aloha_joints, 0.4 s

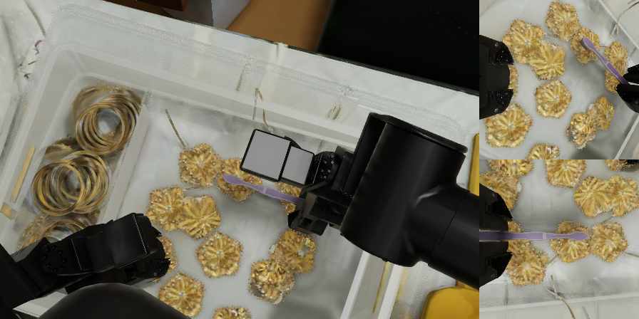R joints -52 -27 93 -95 -28 59 20, 328 -40 37, 1 21 -98, 100 -6 0, 13. L joints 30 29 -20 -117 -16 38 -30, 210 139 28, 30 -41 -86, -81 -59 -1, 0. Camera 162 5 977, 21 6 -98, 26 -96 0
[0.520, 0.505, -0.344, -2.046, -0.276, 0.668, -0.516, 0.00, -0.915, -0.469, 1.621, -1.660, -0.495, 1.027, 0.341, 0.16]

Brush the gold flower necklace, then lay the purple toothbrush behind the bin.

[0.520, 0.501, -0.346, -2.038, -0.275, 0.674, -0.516, 0.00, -0.897, -0.512, 1.605, -1.684, -0.454, 1.018, 0.374, 0.00]
